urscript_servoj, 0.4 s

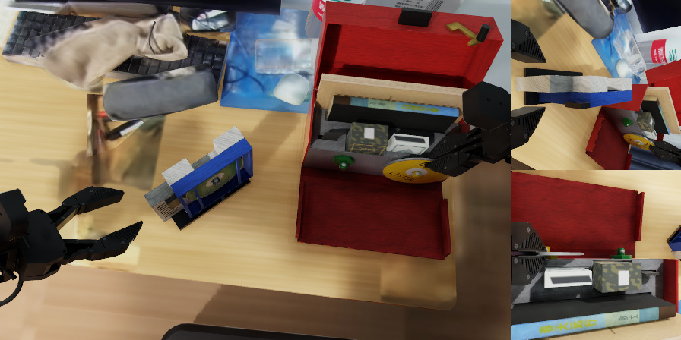R joints -38 -59 44 -107 -3 38 78, 451 -228 118, -1 37 -93, 100 -1 -1, 4. L joints -25 106 -81 -123 54 -23 -9, 307 274 129, 54 -61 -58, -75 -66 0, 56. Camera 155 49 835, 33 4 -94, 11 -99 0
servoj([-0.6716, -1.0230, 0.7601, -1.8758, -0.0438, 0.6668, 1.3626]) # right
rq_move(246) # right
servoj([-0.4388, 1.8511, -1.4113, -2.1496, 0.9492, -0.3984, -0.1537]) # left
rq_move(123) # left

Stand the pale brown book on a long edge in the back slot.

servoj([-0.6631, -1.0271, 0.7587, -1.8808, -0.0449, 0.6601, 1.3456]) # right
rq_move(211) # right
rq_move(122) # left
